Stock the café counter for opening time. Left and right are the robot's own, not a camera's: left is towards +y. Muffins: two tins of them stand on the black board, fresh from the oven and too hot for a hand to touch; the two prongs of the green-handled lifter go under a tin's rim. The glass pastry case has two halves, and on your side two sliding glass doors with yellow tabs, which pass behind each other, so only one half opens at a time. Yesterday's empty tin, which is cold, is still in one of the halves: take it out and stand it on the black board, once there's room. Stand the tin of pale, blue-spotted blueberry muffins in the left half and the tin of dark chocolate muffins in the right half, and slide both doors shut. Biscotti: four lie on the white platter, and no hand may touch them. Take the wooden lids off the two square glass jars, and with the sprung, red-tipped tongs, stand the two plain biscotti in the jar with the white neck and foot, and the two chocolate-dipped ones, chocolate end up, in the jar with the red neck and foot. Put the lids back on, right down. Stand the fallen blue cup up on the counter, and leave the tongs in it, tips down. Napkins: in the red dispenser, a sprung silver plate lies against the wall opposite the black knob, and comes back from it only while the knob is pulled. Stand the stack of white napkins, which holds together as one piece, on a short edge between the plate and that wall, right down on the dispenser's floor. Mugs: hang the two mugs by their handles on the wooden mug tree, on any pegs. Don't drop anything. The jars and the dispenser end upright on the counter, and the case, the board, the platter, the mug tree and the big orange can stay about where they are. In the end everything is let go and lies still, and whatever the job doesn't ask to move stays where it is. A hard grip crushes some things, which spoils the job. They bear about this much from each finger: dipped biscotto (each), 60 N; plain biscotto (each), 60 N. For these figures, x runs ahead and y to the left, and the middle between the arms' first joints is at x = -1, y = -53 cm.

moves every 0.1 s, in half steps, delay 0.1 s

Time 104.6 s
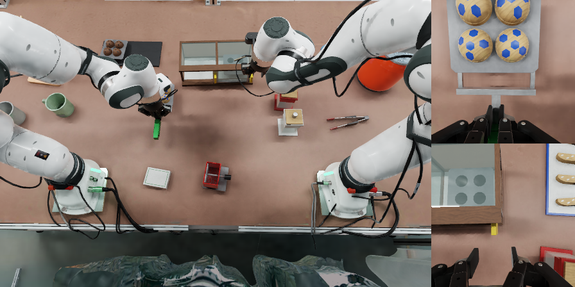C569 R541725412500597526600500502050e611594329 L440747370498600499600502498012e380592327

L573486451506492494490
L578486461506492494490
L592488475506494496490
L602492485504494496490
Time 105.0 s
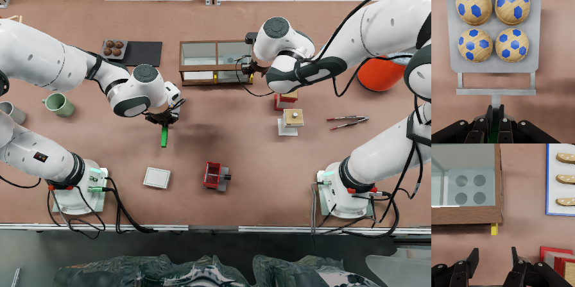C569 R541725412500597526600500502050e611594329 L448745363498600501600502499012e382592325

L602498491500494496490
L608504493498494496490
L610508495496494498490
L606510497496494498490
